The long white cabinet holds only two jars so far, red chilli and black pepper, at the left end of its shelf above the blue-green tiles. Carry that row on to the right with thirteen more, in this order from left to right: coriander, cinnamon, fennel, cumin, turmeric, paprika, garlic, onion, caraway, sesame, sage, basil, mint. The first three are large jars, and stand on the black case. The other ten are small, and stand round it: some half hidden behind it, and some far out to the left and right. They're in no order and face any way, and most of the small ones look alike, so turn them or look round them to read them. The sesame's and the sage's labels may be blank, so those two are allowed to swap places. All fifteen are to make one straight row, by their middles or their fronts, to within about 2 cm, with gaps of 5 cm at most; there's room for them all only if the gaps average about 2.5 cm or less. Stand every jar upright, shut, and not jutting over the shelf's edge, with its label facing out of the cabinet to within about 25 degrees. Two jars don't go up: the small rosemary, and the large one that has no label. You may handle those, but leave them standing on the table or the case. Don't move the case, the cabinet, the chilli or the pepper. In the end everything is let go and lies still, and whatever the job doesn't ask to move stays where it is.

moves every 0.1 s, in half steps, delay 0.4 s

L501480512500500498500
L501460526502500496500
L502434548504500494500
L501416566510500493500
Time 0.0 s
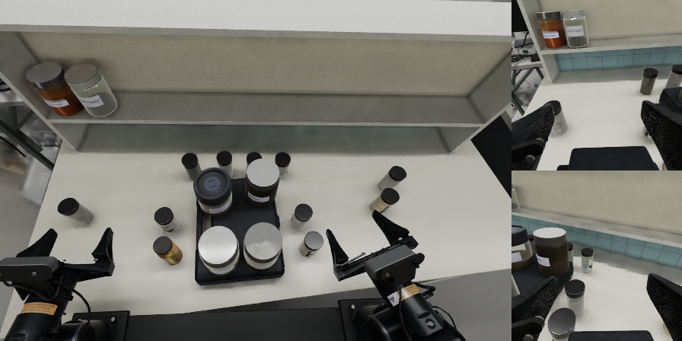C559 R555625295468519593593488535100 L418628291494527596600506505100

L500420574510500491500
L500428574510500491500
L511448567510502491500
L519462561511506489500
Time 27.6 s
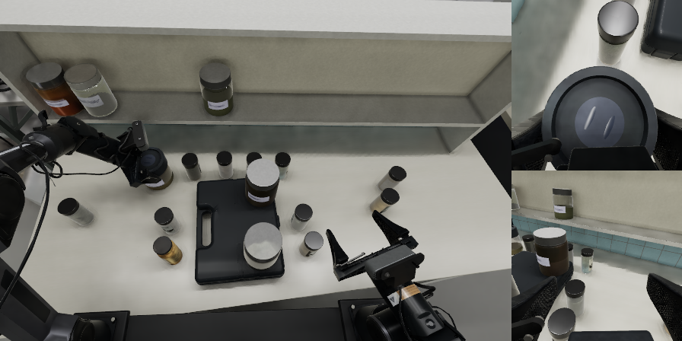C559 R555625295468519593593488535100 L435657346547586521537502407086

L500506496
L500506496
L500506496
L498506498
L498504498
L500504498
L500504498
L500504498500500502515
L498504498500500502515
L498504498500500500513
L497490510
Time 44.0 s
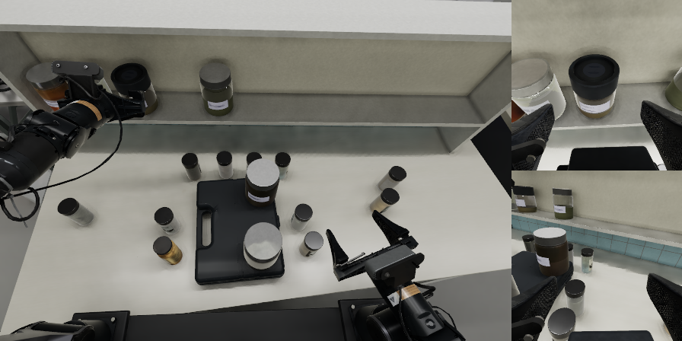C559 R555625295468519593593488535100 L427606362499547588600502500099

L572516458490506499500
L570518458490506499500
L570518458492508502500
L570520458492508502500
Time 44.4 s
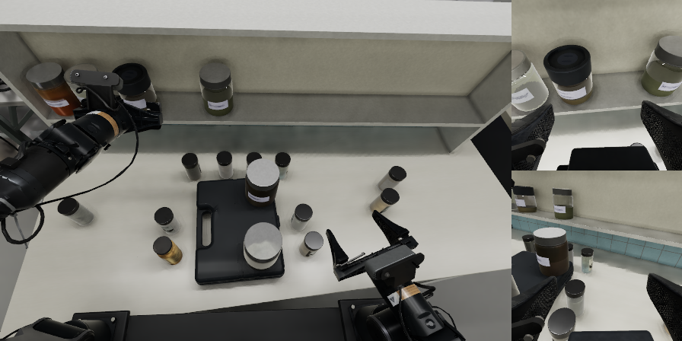C559 R555625295468519593593488535100 L439606355502550587600503496099

L570518458492508502500
L570518458492506502500
L570518458494506502500
L570518460494506502500
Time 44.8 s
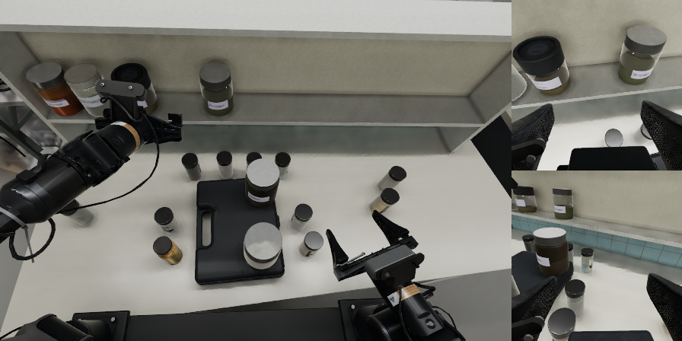C559 R555625295468519593593488535100 L450607349506553585600502491099

L570518461496506502500
L570520463496506502500
L572520466496504502500
L572522466496504504500
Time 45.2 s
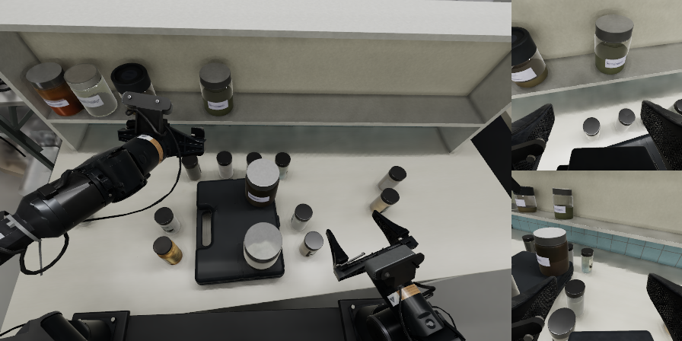C559 R555625295468519593593488535100 L463609342511556582599502486099

L572524466496504504500
L572526466496506504500
L572526466498506502500
L572526466
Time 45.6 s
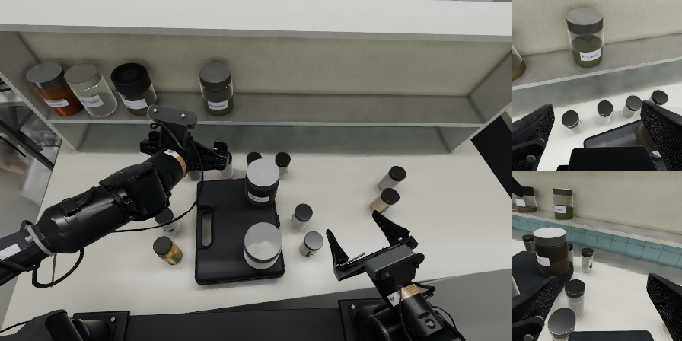C559 R555625295468519593593488535100 L476610334515557581598500481099

L572526466500504502500
L570526465500504504500
L547522478
L541524484
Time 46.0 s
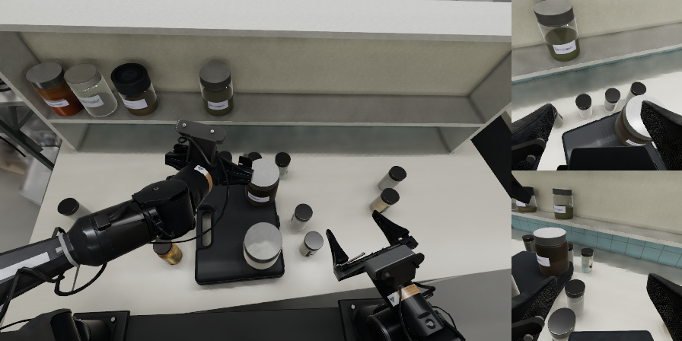C559 R555625295468519593593488535100 L489613328520558579597499476099

L539526488502500504500
L539528488
L528524491
L520526501
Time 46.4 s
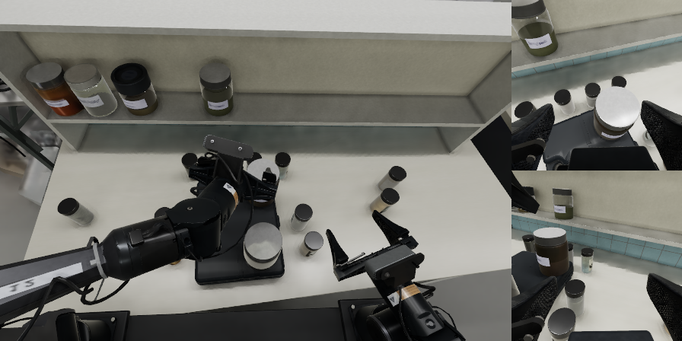C559 R555625295468519593593488535100 L499615322523558578596499473099

L514526507
L514528509502500502500
L514526509
L514526507
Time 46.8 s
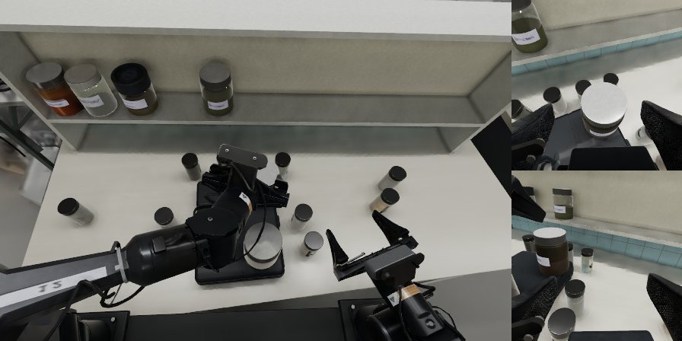C559 R555625295468519593593488535100 L505618320523558578596499472099

L512528507
L514530507
L512526505
L508520502
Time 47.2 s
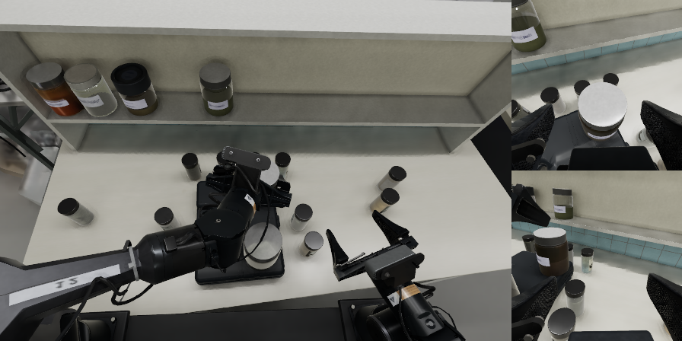C559 R555625295468519593593488535100 L506620321522557579596500473099

L506516502
L506514502
L506514502
L506514502
